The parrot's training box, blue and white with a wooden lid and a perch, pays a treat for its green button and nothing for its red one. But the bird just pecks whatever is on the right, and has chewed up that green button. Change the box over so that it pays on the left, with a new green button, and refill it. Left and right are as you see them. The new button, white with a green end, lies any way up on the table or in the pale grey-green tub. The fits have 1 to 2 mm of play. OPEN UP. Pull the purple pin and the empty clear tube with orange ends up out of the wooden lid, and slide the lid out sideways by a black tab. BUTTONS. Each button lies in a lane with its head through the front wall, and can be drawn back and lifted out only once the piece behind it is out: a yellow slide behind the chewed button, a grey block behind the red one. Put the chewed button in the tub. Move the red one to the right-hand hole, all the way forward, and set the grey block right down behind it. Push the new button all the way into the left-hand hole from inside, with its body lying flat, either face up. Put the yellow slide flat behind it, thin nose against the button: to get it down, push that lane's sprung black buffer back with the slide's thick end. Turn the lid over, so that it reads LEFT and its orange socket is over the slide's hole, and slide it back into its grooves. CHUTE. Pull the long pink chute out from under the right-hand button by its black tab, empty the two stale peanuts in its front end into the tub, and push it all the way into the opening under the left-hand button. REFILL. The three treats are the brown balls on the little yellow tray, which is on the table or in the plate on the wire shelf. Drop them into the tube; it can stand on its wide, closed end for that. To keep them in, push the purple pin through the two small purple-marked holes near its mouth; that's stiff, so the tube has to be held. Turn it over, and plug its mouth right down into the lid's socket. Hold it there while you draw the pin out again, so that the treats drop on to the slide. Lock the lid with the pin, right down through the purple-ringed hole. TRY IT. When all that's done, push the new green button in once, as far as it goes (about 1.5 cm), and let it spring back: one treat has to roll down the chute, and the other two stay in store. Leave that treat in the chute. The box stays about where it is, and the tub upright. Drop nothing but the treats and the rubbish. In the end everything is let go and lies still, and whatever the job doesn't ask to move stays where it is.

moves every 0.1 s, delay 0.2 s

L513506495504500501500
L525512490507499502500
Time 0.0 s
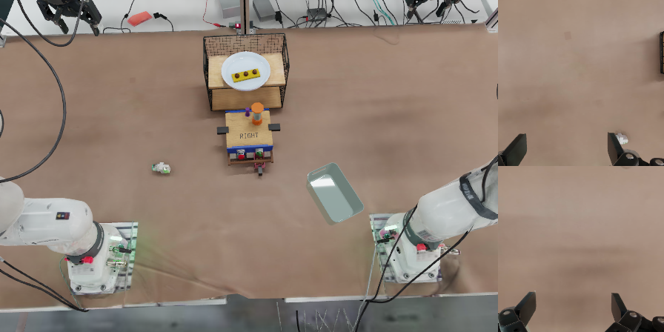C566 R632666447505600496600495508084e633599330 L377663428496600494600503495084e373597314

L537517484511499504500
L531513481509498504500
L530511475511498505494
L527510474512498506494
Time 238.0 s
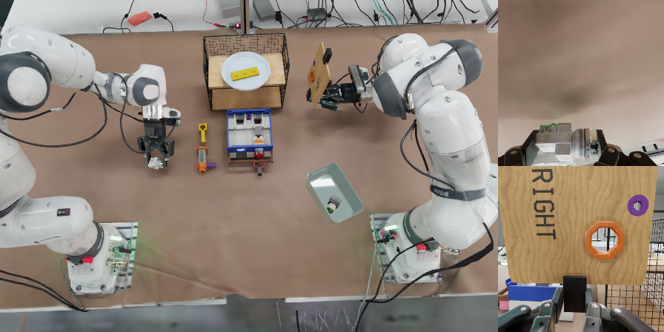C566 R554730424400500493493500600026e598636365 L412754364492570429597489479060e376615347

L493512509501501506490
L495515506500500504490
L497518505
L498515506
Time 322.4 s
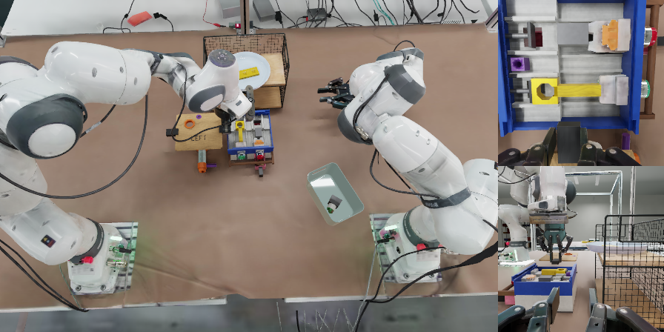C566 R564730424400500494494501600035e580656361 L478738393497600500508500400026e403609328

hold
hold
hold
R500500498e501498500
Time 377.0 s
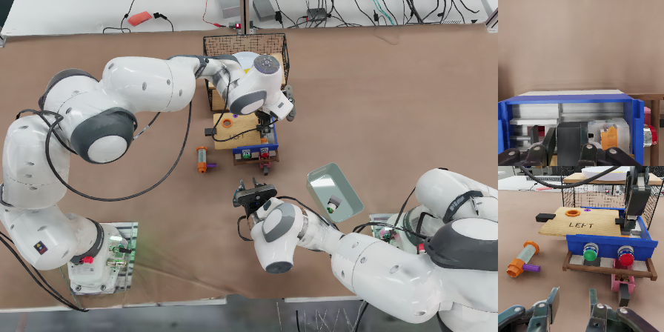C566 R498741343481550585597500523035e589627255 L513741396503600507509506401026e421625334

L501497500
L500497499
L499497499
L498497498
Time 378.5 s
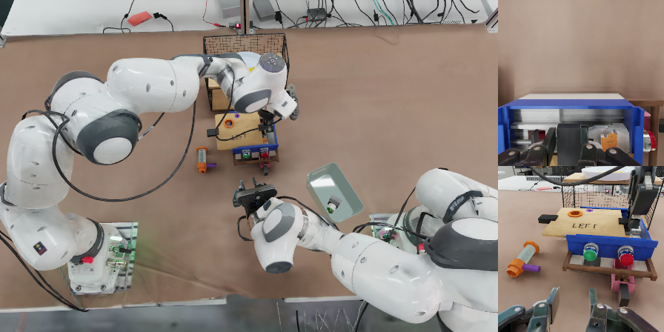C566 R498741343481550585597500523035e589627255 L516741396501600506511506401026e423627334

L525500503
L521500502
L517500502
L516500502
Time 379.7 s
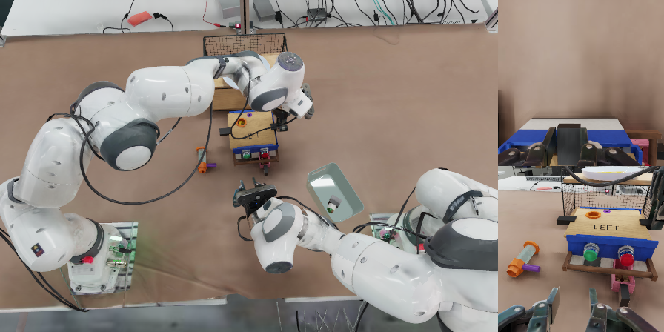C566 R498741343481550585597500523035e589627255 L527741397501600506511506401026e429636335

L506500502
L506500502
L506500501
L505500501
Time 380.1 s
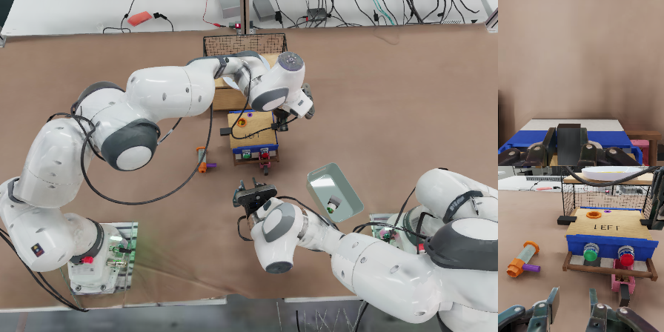C566 R498741343481550585597500523035e589627255 L527741398501600506511506401026e430637335

L503501500
hold
hold
hold
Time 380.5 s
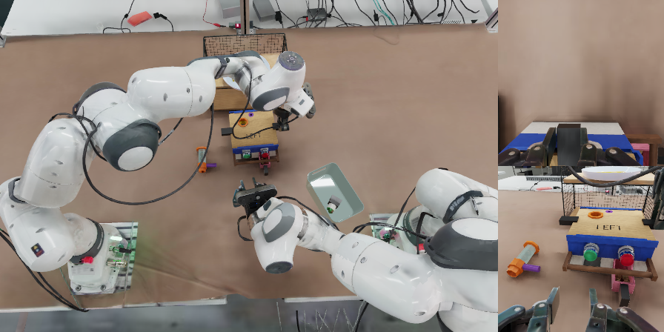C566 R498741343481550585597500523035e589627255 L528741398502600506511506401026e430637335

L502501500
L503501500
L503501500
L503501500
L503501500
L503501500
L503501500
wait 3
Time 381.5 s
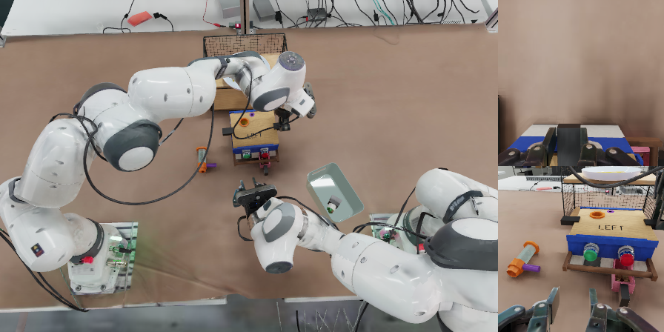C566 R498741343481550585597500523035e589627255 L529741398503600506511506401026e430638336

L498500500
L498500500
L498500500
L498500500
L498500500
L497500500
L497500500
L497500500
L496500500
L496500500
L496500500
L496500500
L496500500
L497500500
L497500499
L498499499
hold
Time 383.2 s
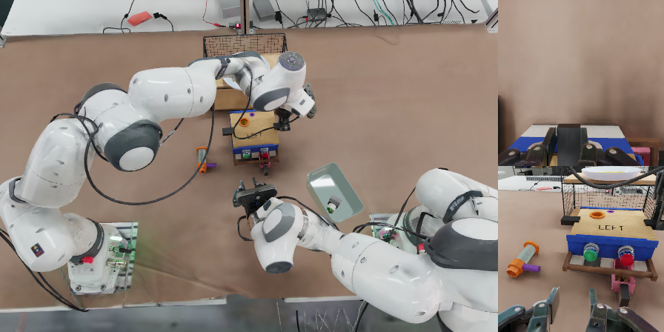C566 R498741343481550585597500523035e589627255 L529741398503600506511506401026e430638336

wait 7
L498499499
L498499499
L497499499
L497499499
L498499499
hold
hold
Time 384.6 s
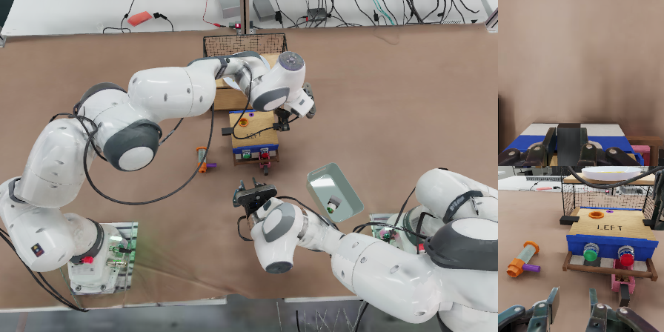C566 R498741343481550585597500523035e589627255 L529741398502600506511506401026e430638336

hold
L502499500
L502499501
hold
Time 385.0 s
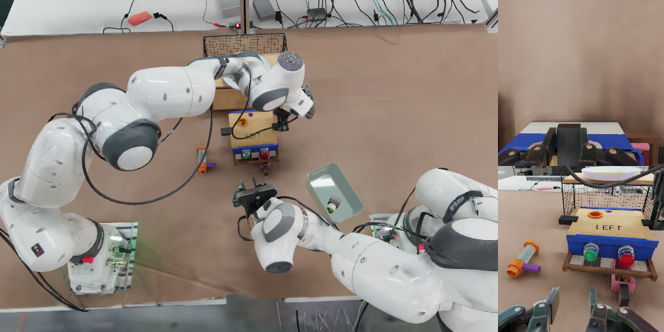C566 R498741343481550585597500523035e589627255 L528741398502600506511506401026e430637335

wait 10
L502500500
L502500500
L502500500500500500526
L502500500500500500526
L502500500500500500526
L502500500500500500519
L501501500500500501507
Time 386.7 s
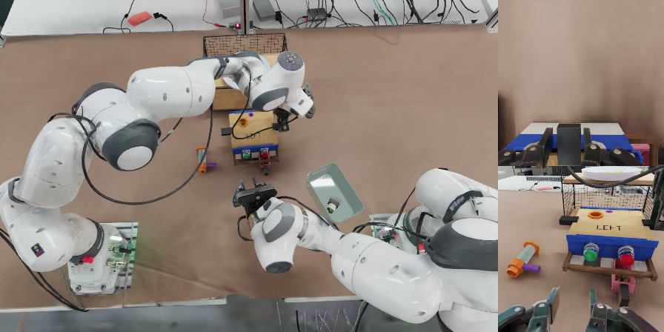C566 R498741343481550585597500523035e589627255 L528741398503600506511506401039e430637335

hold
L500502500
L500502500
L499502501
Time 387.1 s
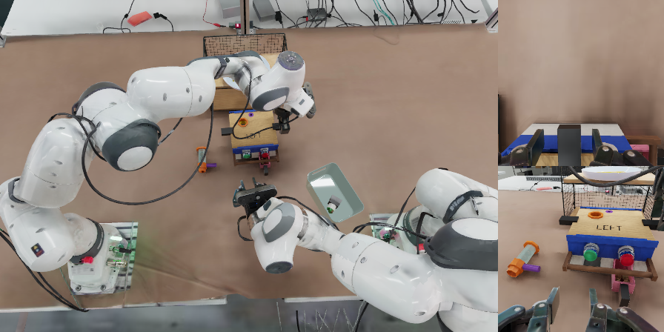C566 R498741343481550585597500523035e589627255 L529740398503600506511506401052e430637335

L500502501
L500503502
L501503502
L501503502
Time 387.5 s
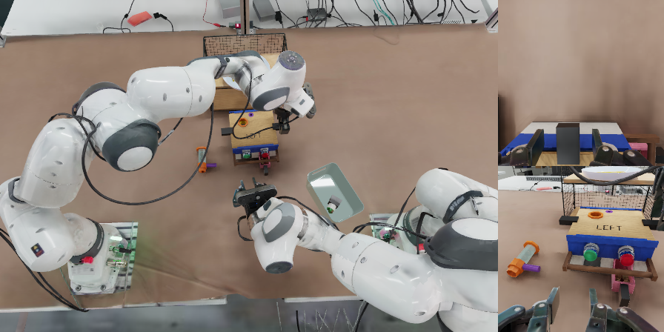C566 R498741343481550585597500523035e589627255 L529740397502600506511506401052e430637335

L501503502
L501508501500500503500
L501513501500500507500
L502517501500500510500
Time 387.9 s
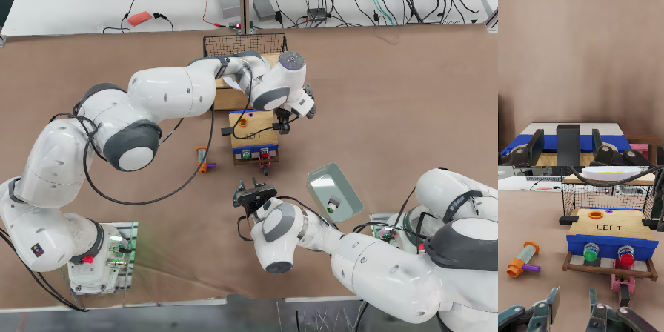C566 R498741343481550585597500523035e589627255 L529741398502600506511505401052e431638335

L504520503501500511500
L502517505501500508500
L499512507502500506500
L494506508503500503500
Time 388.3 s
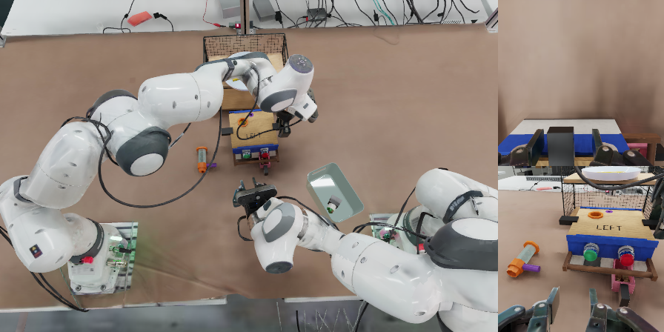C566 R498741343481550585597500523035e589627255 L528745396492600503510504401052e434644335

L489499509503500502500
L487496508503501501500
L485495506503502501500
L484495504503502501500
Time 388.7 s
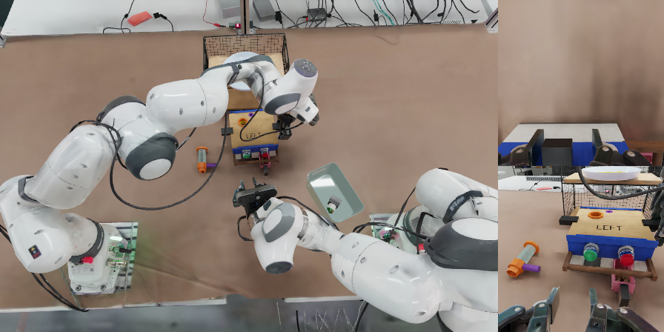C566 R498741343481550585597500523035e589627255 L528749396489599502510504401052e436650336

L482495503502503501500
L480494503502504501500
L479493503502505500500
L481492503503505500500
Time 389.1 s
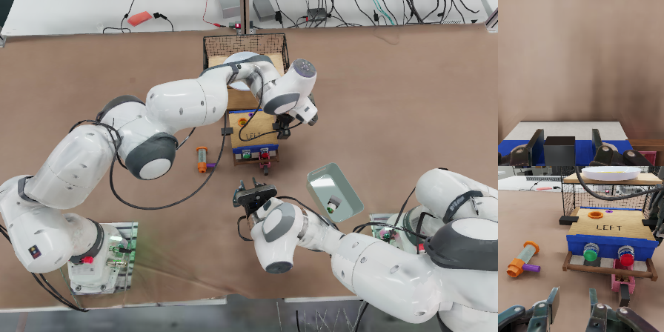C566 R498741343481550585597500523035e589627255 L527749397489599503510504401052e436649336

L481492503502504501500
L481493503502503501500
L481493503502503502500
L481494503502503502500
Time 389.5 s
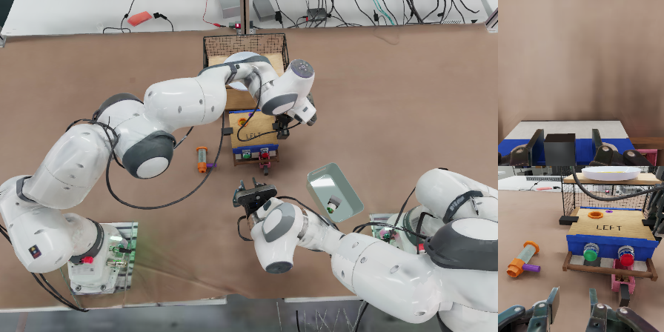C566 R498741343481550585597500523035e589627255 L526749397490599503509504401052e435647336

L481494503502503502500
L481495501501503502500
L482500497500503503500
L482506493499502504500
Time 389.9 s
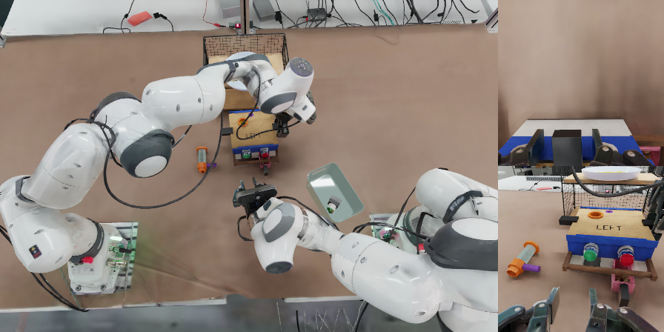C566 R498741343481550585597500523035e589627255 L526747399491599506509506401052e435646335

L483513490498502504500
L484515490498501504500
L485516490497501504500
L486517491497500504500
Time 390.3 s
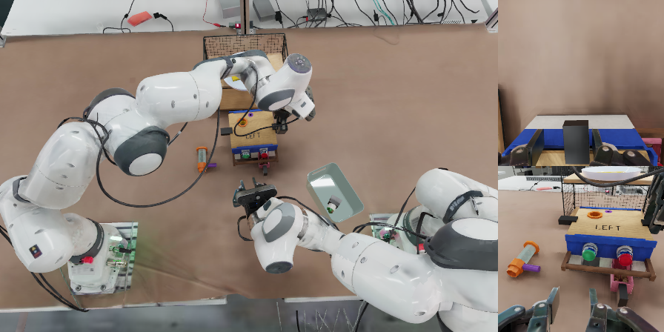C566 R498741343481550585597500523035e589627255 L525743400492599508507508401052e433642335

L487517492497500504500
L488517492497500504500
L489517493497500504500
L500500500500500500500
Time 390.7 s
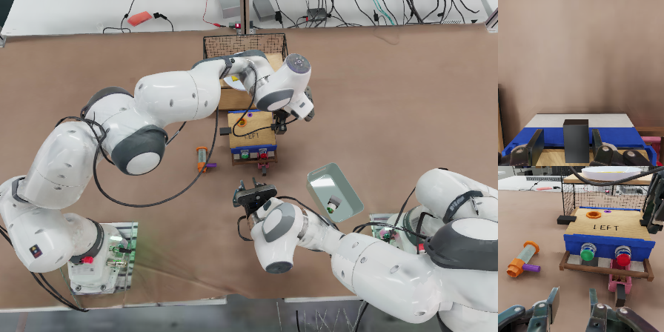C566 R498741343481550585597500523035e589627255 L524743399492599507507508401052e432641335

hold
hold
hold
L503501499
L504501498
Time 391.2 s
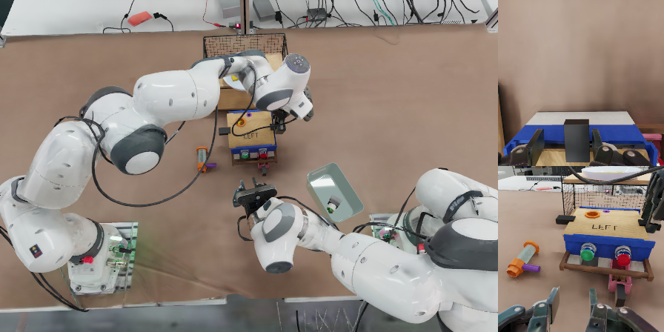C566 R498741343481550585597500523035e589627255 L523743400492599508506508401052e432640335

L504501499
L506500497498499498500
L507499495497498496500
L509498494495498495494
L510497493494497493494
L511495492493497492491
L511495491492496492500
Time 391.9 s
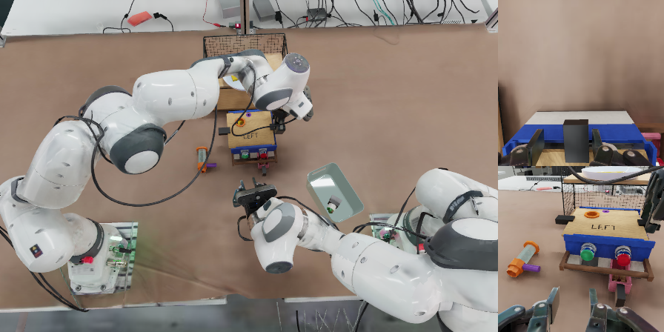C566 R498741343481550585597500523035e589627255 L524743399492599507507507400049e432640335

L510495491493497493500
L509495493494498494500
L508496493496499495460
L508496494496499495460
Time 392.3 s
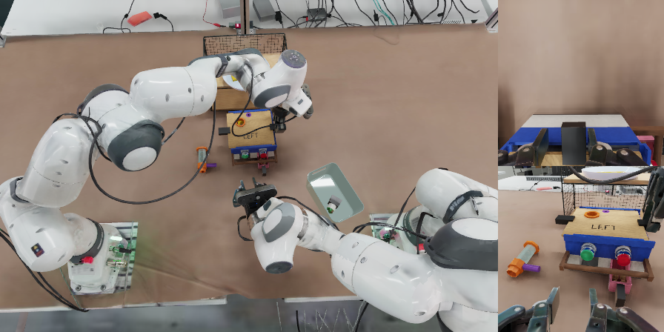C566 R498741343481550585597500523035e589627255 L525742399496600503509503400043e431640336

L507497494497499496460
L506497498497498496473
L505497499498498497475
L504498499498499497475
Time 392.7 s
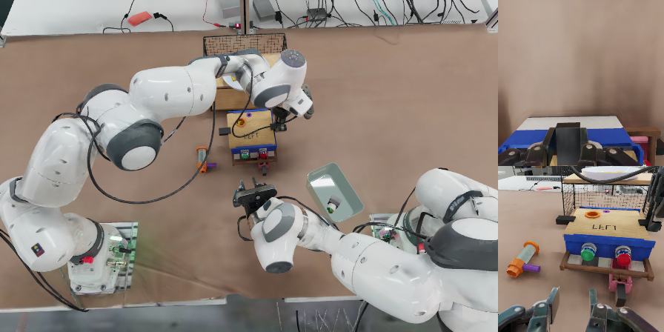C566 R498741343481550585597500523035e589627255 L526742397497600501509501400026e430639337

L504497499499500498475
L504497499
L503497499
L503497499
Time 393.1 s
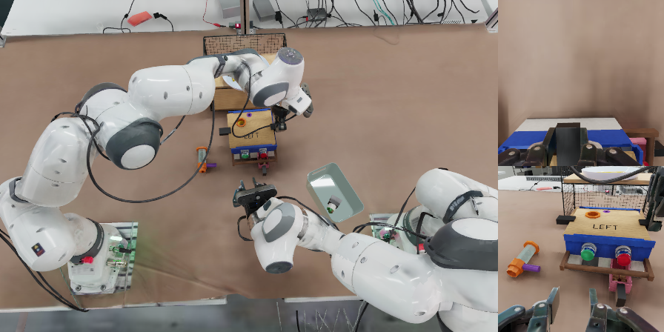C566 R498741343481550585597500523035e589627255 L526742397499600499510499401026e430639337

L503497499
L505497499
L507497499
L509497499
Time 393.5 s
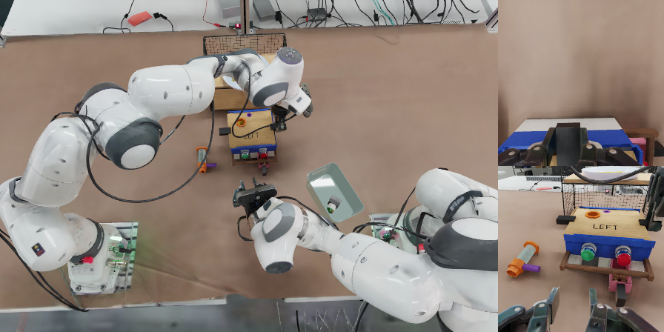C566 R498741343481550585597500523035e589627255 L526742397500600499510499400026e430639337

L511497499
L511497499
L511497499
L510497500
L510497500
L510497500
L509498500
L507498501
L505498502
L503498502
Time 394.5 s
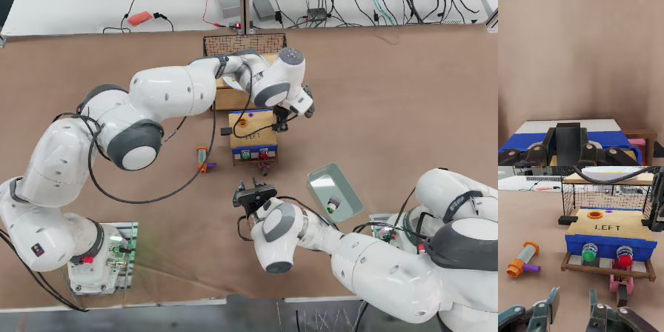C566 R498741343481550585597500523035e589627255 L527742397500600499509499400026e431640337

L501498502
L500498502
L499498502
L499498502
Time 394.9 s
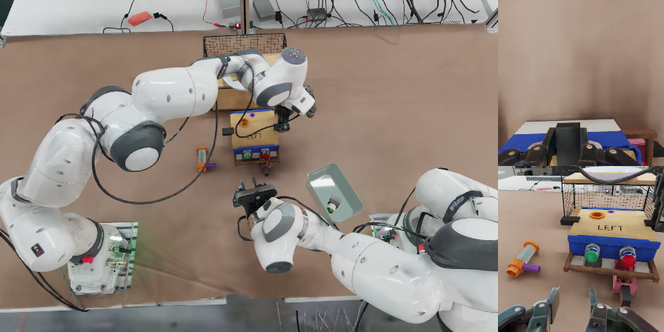C566 R498741343481550585597500523035e589627255 L529742397500600499509499400026e431641337

L499498502
L499498502
L499498502
L499499502
L499499502
L499499502
L499499501501499500537
L499499501501499500537
L499499501501499500537
L496502499500500501529
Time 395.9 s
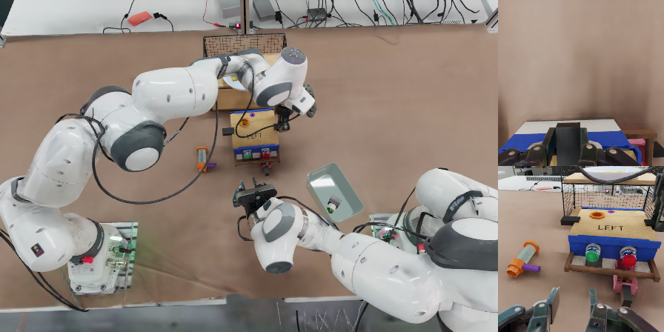C566 R498741343481550585597500523035e589627255 L529741397501600499510499401030e431641337

L490511495499501503516
L488517493498501504500
L489516494498501504500
L492513496
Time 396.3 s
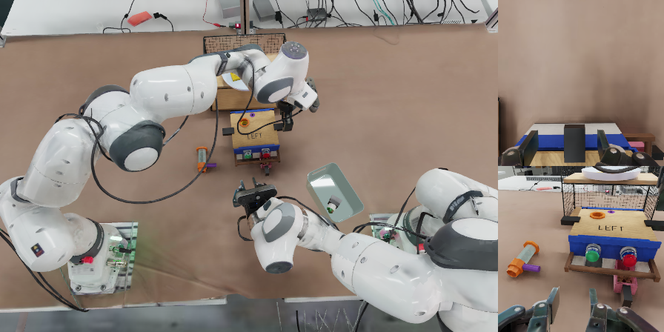C566 R498741343481550585597500523035e589627255 L531738399503600501511500401063e431641337

L496508499
L498503501
hold
L500499502
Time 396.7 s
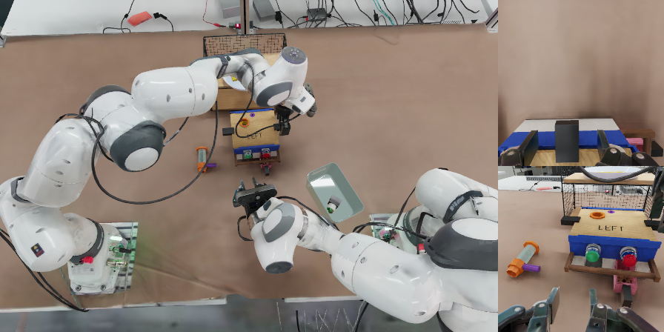C566 R498741343481550585597500523035e589627255 L528741397500600499511499401063e431641337

L500498502
L500498502
L500498502
L508499502501501504500
L515500502500500509500
L522501506501500509500
L525506508502500508500
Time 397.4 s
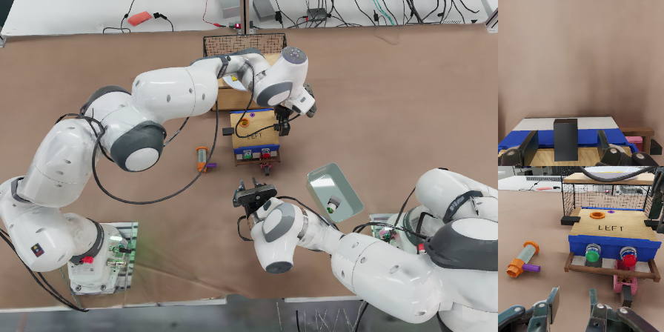C566 R498741343481550585597500523035e589627255 L528741396498600498511498401063e432643337

L522511508503500507500
L520516507507500503500
L515514508507499501500
L510509508506499500500
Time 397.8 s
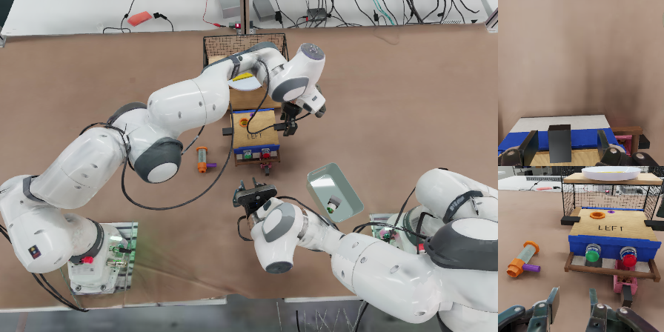C566 R498741343481550585597500523035e589627255 L532740395488599495510496401063e439659336

L504502509505499500500
L501498510505498500500
L500497509504498501500
L499499507504499501500
